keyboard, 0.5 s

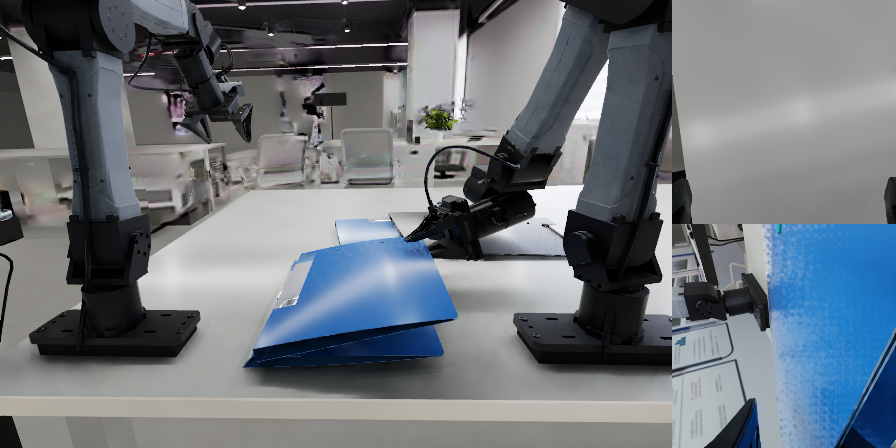R 123 201 555, -94 31 -16, 32 94 -4, 30. L -246 36 850, 14 83 53, 97 0 -26, 97. Camera 284, -1 28 96, 100 2 0

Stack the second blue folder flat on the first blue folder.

R> a5 f10 s2 i5 q1 l19 z51
